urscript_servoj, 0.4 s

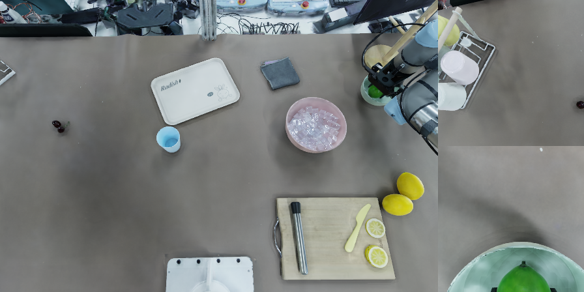R joints 66 -64 56 -60 122 -92, 688 -641 38, 8 -12 -99, 82 57 0, 54. L joints -90 -100 -95 -89 -133 2, 597 743 314, 16 3 -99, -20 -98 -6, 88. Camera 198 -31 823, 34 -1 -94, -2 -100 0
servoj([1.1577, -1.1155, 0.9808, -1.0487, 2.1220, -1.6037]) # right
rq_move(97) # right
servoj([-1.5654, -1.7452, -1.6574, -1.5574, -2.3293, 0.0298]) # left
rq_move(0) # left

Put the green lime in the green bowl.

servoj([1.1517, -1.1149, 0.9767, -1.0418, 2.1196, -1.5994]) # right
rq_move(214) # right
